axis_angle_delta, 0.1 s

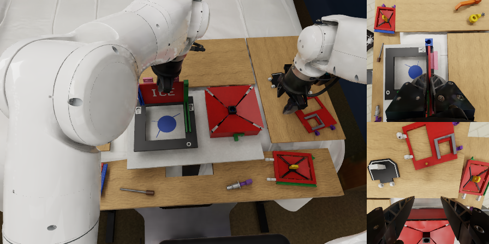R 455 -290 109, 0 -1 -100, -100 -3 0, 58. L 491 84 164, -1 25 -97, 100 3 0, 4. Camera 89 34 735, 44 -2 -90, -4 -100 0

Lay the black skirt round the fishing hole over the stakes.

right gripper: 5.8
left position: 0.0 -0.3 -0.1; rotation: -0.59 -0.51 0.62 0.3; gripper: 0.0
